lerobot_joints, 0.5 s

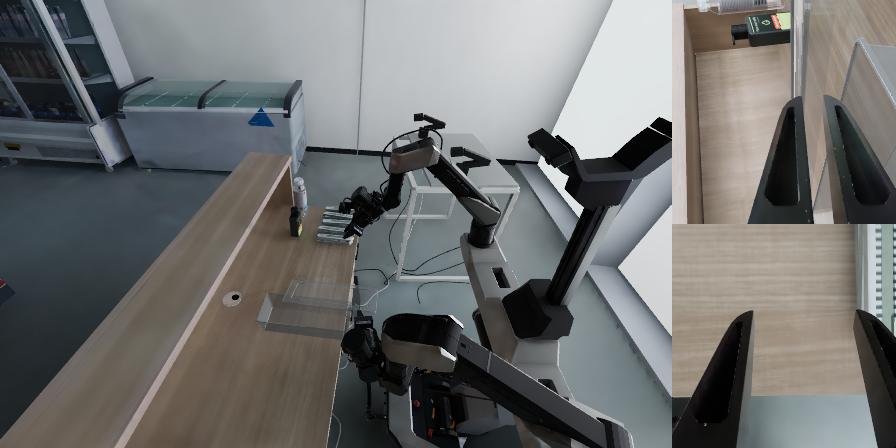R joints -2 133 -54 -36 0 0, 477 -358 99, 64 -3 -77, -5 -100 -1, 37. L joints -22 154 -65 -72 -55 112, 408 18 117, 17 -96 -21, -4 20 -98, 7. Camera 422 538 864, 8 -78 -62, -99 -11 0
{"right_j1.pos": -2.3, "right_j2.pos": 132.6, "right_j3.pos": -54.5, "right_j4.pos": -36.1, "right_j5.pos": -0.3, "right_j6.pos": 0.2, "right_grip.pos": 35, "left_j1.pos": -22.2, "left_j2.pos": 153.9, "left_j3.pos": -64.5, "left_j4.pos": -71.8, "left_j5.pos": -55.0, "left_j6.pos": 111.5, "left_grip.pos": 7}

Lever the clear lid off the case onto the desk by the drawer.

{"right_j1.pos": -10.1, "right_j2.pos": 138.9, "right_j3.pos": -63.2, "right_j4.pos": -35.0, "right_j5.pos": 5.4, "right_j6.pos": -4.9, "right_grip.pos": 34, "left_j1.pos": -28.9, "left_j2.pos": 158.7, "left_j3.pos": -73.0, "left_j4.pos": -73.2, "left_j5.pos": -49.7, "left_j6.pos": 107.3, "left_grip.pos": 0}
